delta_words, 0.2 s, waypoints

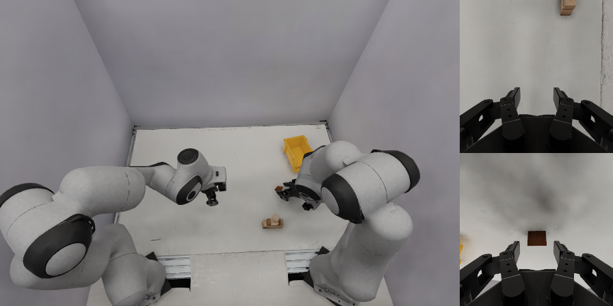R 268 1128 535, -45 78 43, -69 0 -72, 50. L -55 997 438, 22 97 1, 4 0 -100, 50. Camera 1168, 1 84 55, 100 -1 0

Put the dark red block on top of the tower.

R left 3 down 9 away 3 tipright 1 L right 0 tipaway 0 open 1
